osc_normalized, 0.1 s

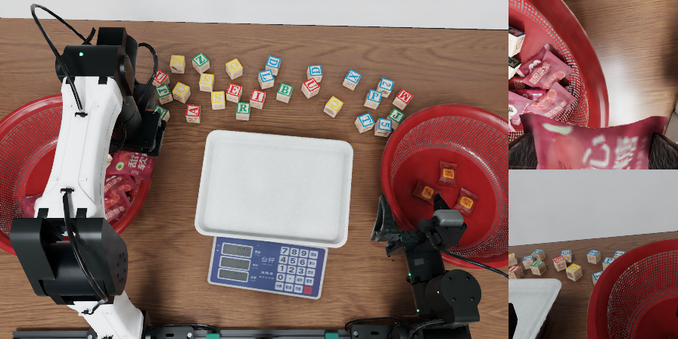R 240 -237 186, 100 6 -7, 5 -99 -9, 100. L 337 252 186, -4 0 -100, -14 -99 1, 67. Camera 27 70 913, 35 -4 -94, -1 -100 4

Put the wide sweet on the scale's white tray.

[0.000, 0.000, 0.000, 0.000, 0.000, 0.000, -1.00, 0.012, -0.168, 0.000, 0.002, -0.003, -0.007, -0.29]
